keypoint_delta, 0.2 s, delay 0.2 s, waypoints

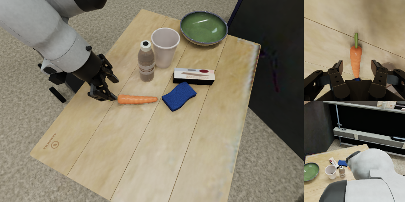R -122 450 275, 38 93 1, -1 0 100, 56. Camera 542, 0 89 45, 100 0 0

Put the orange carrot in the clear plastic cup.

R509503496505496505504497496
